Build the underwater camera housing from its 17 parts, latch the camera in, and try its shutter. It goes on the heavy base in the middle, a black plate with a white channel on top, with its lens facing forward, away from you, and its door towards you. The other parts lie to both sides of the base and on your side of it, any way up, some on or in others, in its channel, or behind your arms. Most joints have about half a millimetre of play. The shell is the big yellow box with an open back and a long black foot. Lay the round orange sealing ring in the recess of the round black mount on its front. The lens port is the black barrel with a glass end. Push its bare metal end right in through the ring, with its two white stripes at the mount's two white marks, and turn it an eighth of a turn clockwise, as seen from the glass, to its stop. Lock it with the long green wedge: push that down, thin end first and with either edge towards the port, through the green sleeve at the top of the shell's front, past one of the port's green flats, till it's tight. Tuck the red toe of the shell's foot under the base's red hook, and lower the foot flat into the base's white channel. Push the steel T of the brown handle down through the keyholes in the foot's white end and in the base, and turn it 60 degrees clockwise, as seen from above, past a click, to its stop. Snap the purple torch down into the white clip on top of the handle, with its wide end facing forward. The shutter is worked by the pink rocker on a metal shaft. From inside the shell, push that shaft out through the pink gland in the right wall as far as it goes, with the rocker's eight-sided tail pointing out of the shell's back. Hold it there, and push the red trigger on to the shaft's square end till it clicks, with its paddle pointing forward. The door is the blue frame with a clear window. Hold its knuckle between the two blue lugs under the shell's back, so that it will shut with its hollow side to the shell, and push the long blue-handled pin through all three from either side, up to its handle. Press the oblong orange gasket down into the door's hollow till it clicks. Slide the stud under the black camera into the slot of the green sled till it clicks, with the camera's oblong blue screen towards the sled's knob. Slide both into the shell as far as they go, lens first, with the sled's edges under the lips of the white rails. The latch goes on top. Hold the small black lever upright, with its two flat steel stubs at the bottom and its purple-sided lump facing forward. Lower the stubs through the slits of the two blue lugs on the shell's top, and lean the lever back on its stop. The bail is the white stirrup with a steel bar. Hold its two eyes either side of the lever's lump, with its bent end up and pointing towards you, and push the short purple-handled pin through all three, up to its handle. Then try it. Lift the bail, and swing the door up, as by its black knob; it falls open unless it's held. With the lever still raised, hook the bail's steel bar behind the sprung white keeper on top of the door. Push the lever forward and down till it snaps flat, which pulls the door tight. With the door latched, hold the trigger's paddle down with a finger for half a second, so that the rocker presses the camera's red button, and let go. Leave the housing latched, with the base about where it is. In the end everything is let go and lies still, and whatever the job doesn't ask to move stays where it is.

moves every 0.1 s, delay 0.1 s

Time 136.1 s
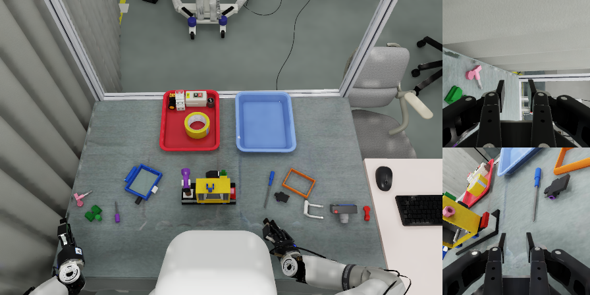C560 R548807346469542586577563497030e605737278 L370783339458525587499596472031e372724249

R559505494496500490500
R558504494496499490500
R558502495496499490500
R559502495495500490500
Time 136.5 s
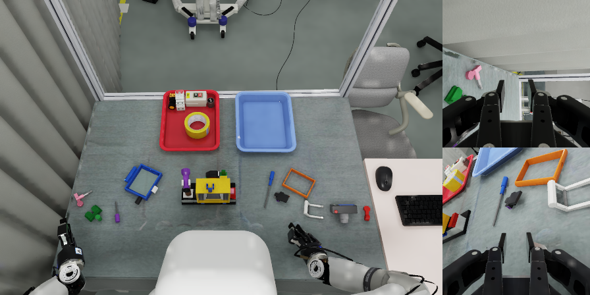C560 R572810342475551582585552494030e613727274 L370783339458525587499596472031e372724249

R558501495495500490500
R559501495494500489500
R559501496494500489500
R558499499494500490500
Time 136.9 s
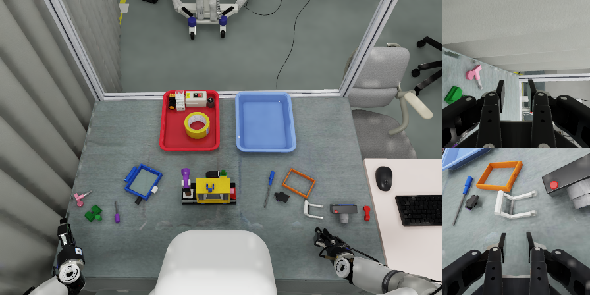C560 R596812338483563576592538490030e617719271 L370783339458525587499596472031e372724249

R558499500493501489500
R558499505493502488500
R557499509492502489500
R554500518492504488500
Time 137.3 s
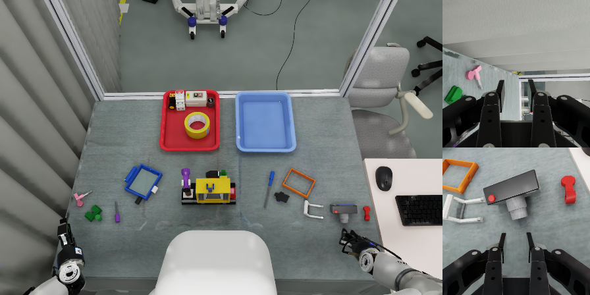C560 R621812337495574567597520484030e618715271 L370783339458525587499596472031e372724249

R550502526492506488500
R533504527494505491500
R521504525496505492500
R507503514498502496500
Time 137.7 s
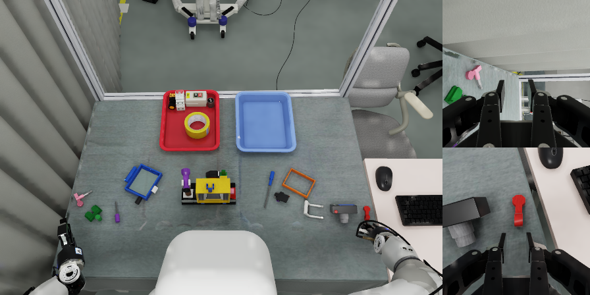C560 R641814345513581558597502475030e616718277 L370783339458525587499596472031e372724249

R498500507
R498500502
R498500502
R498500502
R498500502
hold
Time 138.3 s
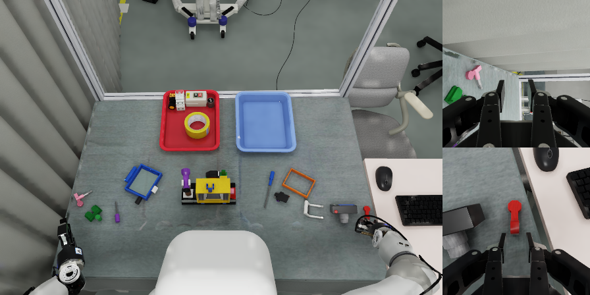C560 R642814347515581557596500474030e614720280 L370783339458525587499596472031e372724249

hold
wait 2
R501507506
R502514511
R500517509
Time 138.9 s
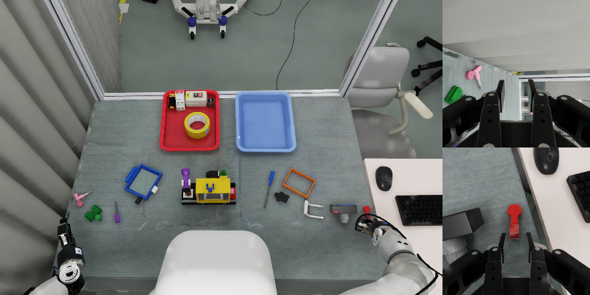C560 R643815350515580557597500474030e612722281 L370783339458525587499596472031e372724249

R500516507
R500511505
R499508502
R500504500500501501470
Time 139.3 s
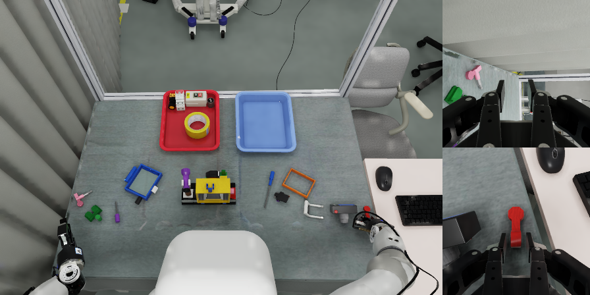C560 R643820353515581557597500474030e607729286 L370783339458525587499596472031e372724249

R500503499500501501470
R500502499500500500483
R500502498499500500487
R499502498499500500487
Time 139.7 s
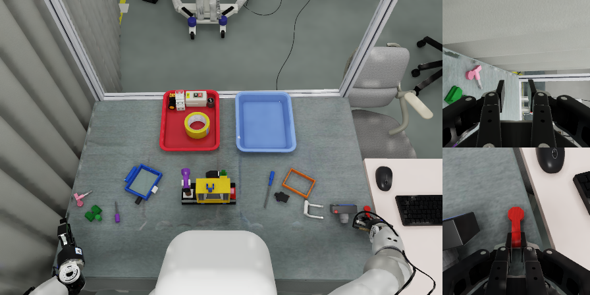C560 R643821353515580557597500474014e606731286 L370783339458525587499596472031e372724249

R499501498500500500487
hold
R500501498
R500501499
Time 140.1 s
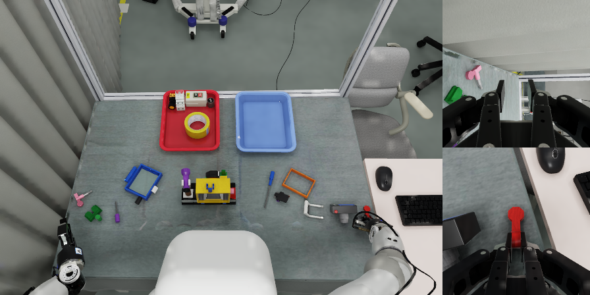C560 R643821353515580558597501474014e606730286 L370783339458525587499596472031e372724249

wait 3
R500497499 L514498504498505498493
R500492499 L528495509497510496493
R501482500 L541490514496516495495
R503473503 L550488516495519494500
R495462518505498508490 L553485516495520494500
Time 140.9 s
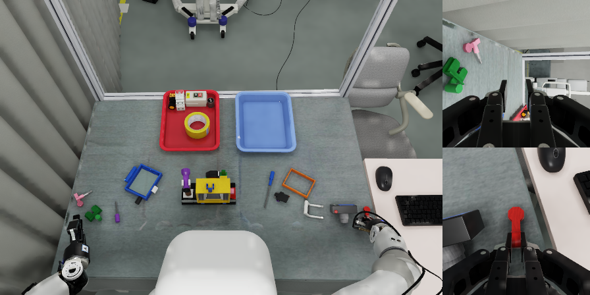C560 R642817352515581556597501474014e609725284 L383781343476532592500594467025e371721251

R485454532508495516490 L554484515495520494500
R478451539509495516490 L554483513496520493500
R474454538508495515490 L554482512496520493500
R464460535506493514490 L553482510496520493500
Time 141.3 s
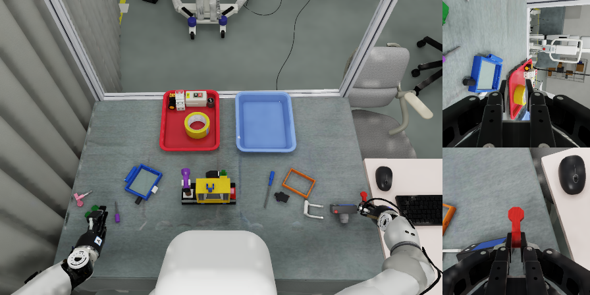C560 R634801363494577563596522482014e612718285 L407775348507541591498591459025e370718255

R460464532504493512490 L553480510497520492500
R450469526502490510490 L553479509497520492500
R447471520501488508490 L554477508497520492500
R445474514501487506490 L554475507498520491500
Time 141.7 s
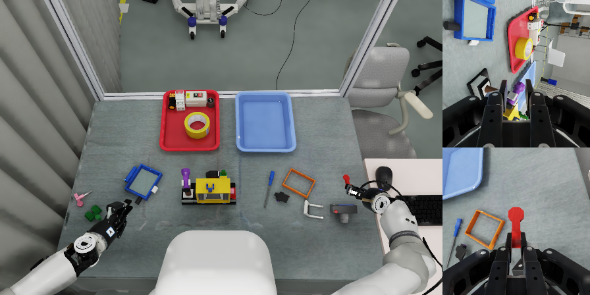C560 R616789373473573563592539495014e612713288 L429769350538545581494588454025e371720259

R445476510501487505490 L555475506498520491500
R444479504500485504490 L555475505497520491500
R444481502500484504490 L554474504497520490500
R443482499500484504490 L553473504497520491500
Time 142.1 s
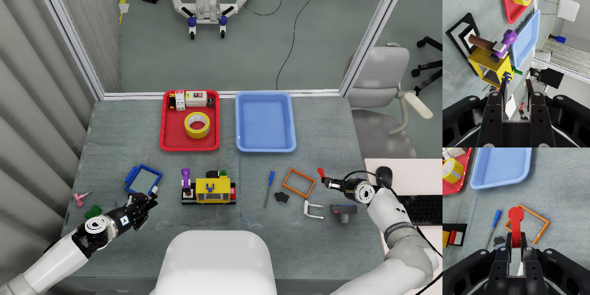C560 R592781376455571554588545514014e611709291 L452760351565543562491586450025e375727268

R441482497500482504490 L554473503497521491500
R442481494500481503490 L554471502497520491500
R442480493500481503490 L553472501496520492500
R443479491500481504490 L543476501497516493500
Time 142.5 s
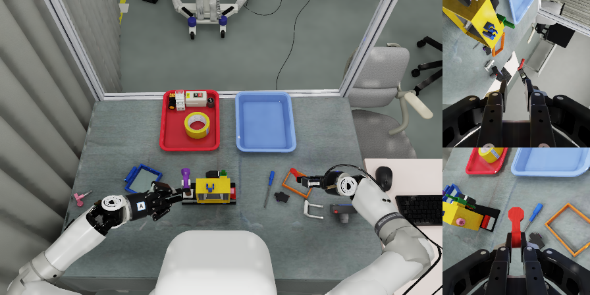C560 R568775373439569539579550535014e609707295 L474750351585537536486584447025e383734283

R443479489501481505490 L532481501498511495500
R444478487501480505490 L516491500499506498500
R445477486501480504490 L505496500
R445476485501481504490
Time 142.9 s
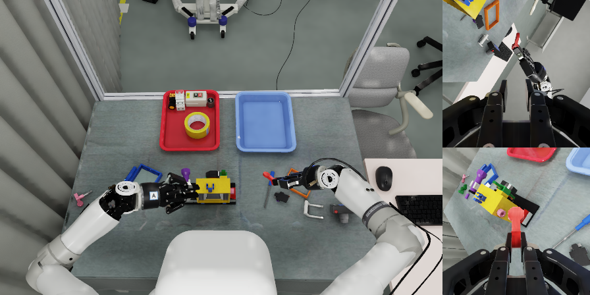C560 R545768367427565519563554556014e604705301 L484744351592533523484583447025e390736293

R445475483502480505490 Le497494502
R447474481502480505490 Le496493502
R447473481502480505490
R448473480503481506490e479504516
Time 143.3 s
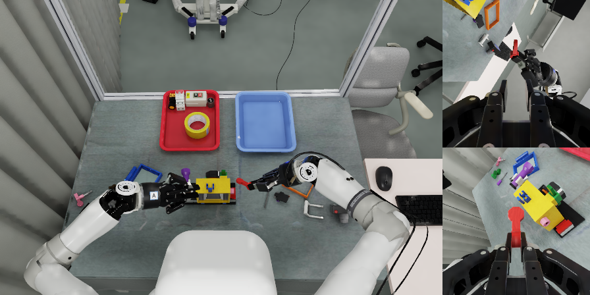C560 R523759360420560497541557571014e597704308 L485744351592533523483583447025e389734293

R448473478503481506490e478506515
R459480481502485505490
R469483486502489504490
R485489494502494502490
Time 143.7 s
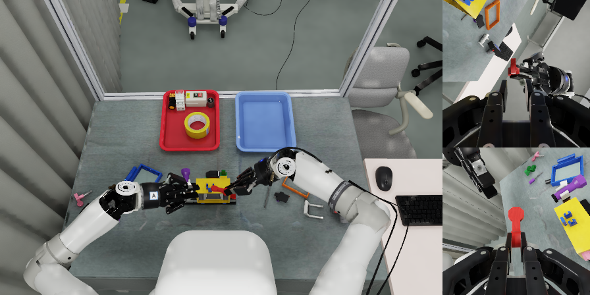C560 R505751351419556479518557580014e590705314 L484744350592533523483583447025e389734293

R494494499
R499497502
R499497502
R499497502
R499497502
R499497502
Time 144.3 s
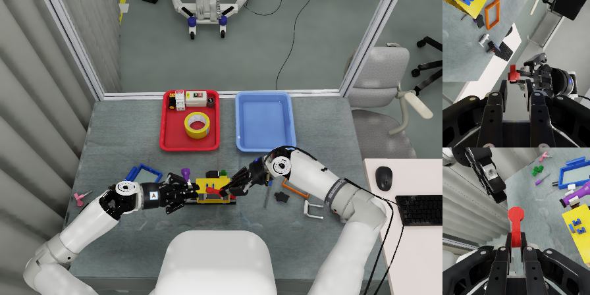C560 R502749350420555477515556582014e588704315 L484744350592533523483583447025e389734293

R499498501
hold
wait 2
L510505503500499499500
L521510505500498497500
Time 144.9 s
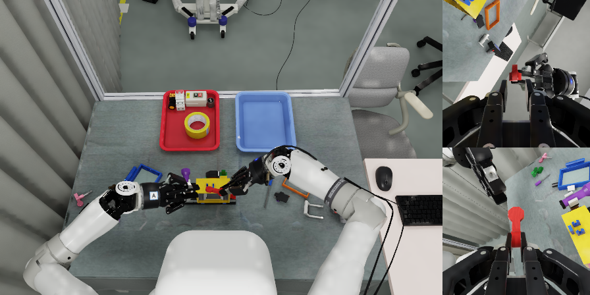C560 R502748351420555477515556582014e588704316 L485744351591533524484583447025e390734293

L524509503
L520507502
L515504502
L511502502
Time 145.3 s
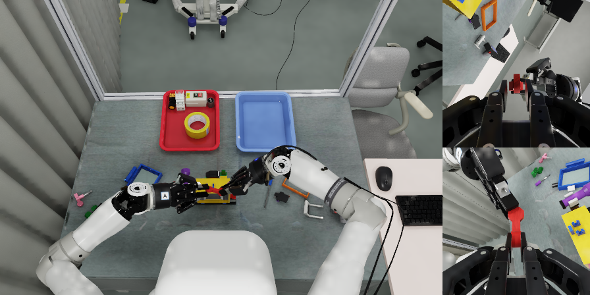C560 R502748351420555477515556582014e588704316 L492748353592531525486583446025e395739296

L506501501500500500475
L503500500500500500475
L502499499500501500487
L502499499500501500493
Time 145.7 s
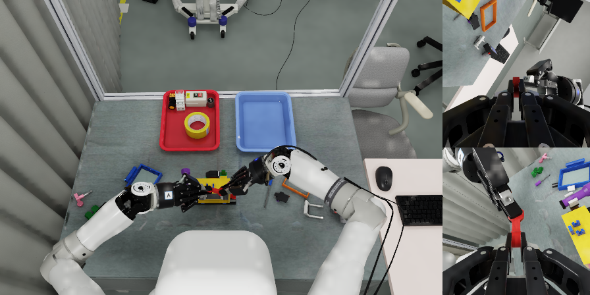C560 R502748351420555477515556582014e588704316 L494748353592531525486583446008e396739297

L502499499500501500493
L502499498500501499493
L502499499
L502500499
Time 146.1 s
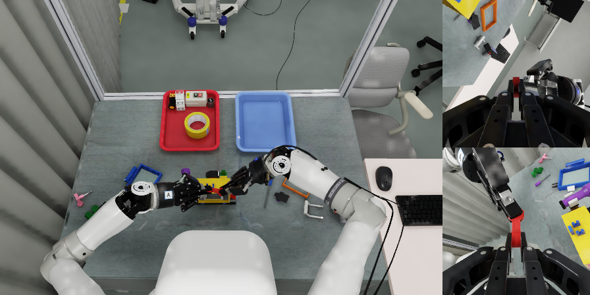C560 R502748351420555477515556582014e588704316 L494748353592532525486583446008e397739297

L502500499
L502499498
L501499498
L501499498
L502499498
L502499498
R500500499499500500514 L501499498
R500500499499500500510 L501499498
R500501500500500500507
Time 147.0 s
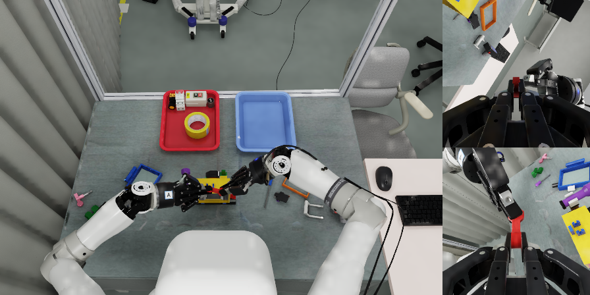C560 R502748351419555477515556582019e588704316 L494748353592531524486583447008e397739297

hold
hold
hold
R506496502
R512493503
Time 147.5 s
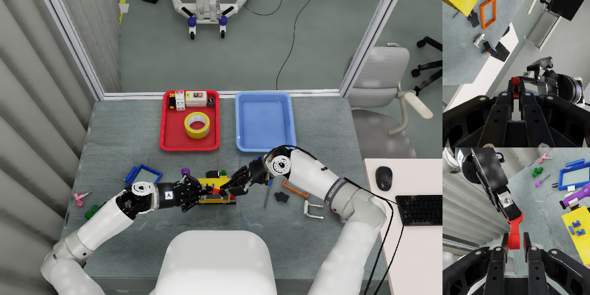C560 R502748351420555477514556582023e588704315 L495748353592531524486583446008e397739297

R520487507
R525483509
R516489507e508503494
R506496504e504507497
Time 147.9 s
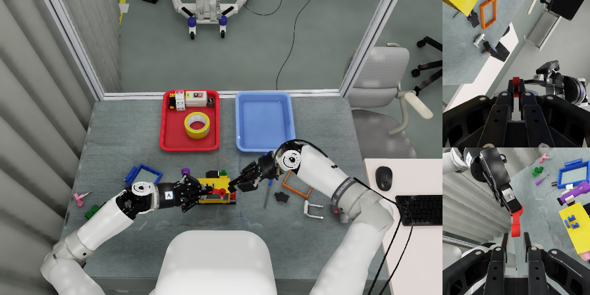C560 R509743353420555476514556582023e590702314 L495748353592531524486583446008e397739297

hold
hold
hold
R514507501499508503500 L501516497493498502493
R527514503498515506500 L501531494487497503493
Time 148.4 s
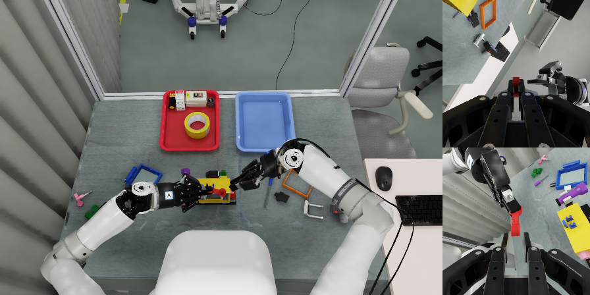C560 R511743353418554478515556581023e593704312 L494749353592532524486582445008e397740297

R544522503496522507500 L502548488480497503493
R551525502496527509500 L502558486476496504493
R557528501496530508500e540515448 L503562483474495504493
R557528499496530507500e534511448 L503560482474494504493
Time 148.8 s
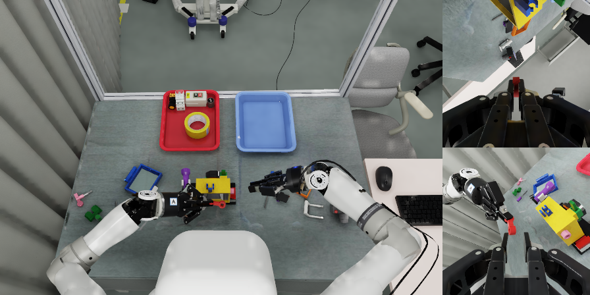C560 R528751355410543507534562571023e607708297 L495769348588543518486562422008e400745294

R557527498496531506500 L503561481475494505493e510511497
R557527497497531505500 L502560481475493505493e511509499
R557526495498531505500 L500560481475493505493
R557527494497531504500 L502559479475492505493
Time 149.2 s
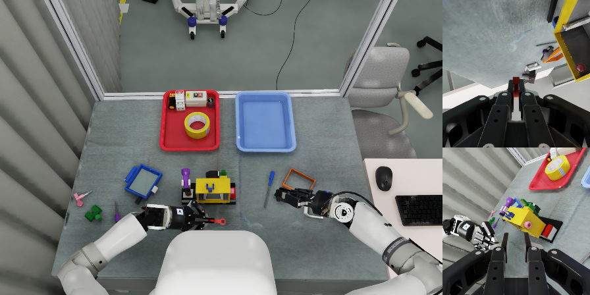C560 R551760355418534547555568548023e617710278 L495794341583555509492528404008e404750292

R556527491497531503500 L502547482481493504493
R556525490498532503500 L503534486486495503493
R556525488498532503500 L501518493492498502493e504500504
R556524486499531503500 L502505496e499496506
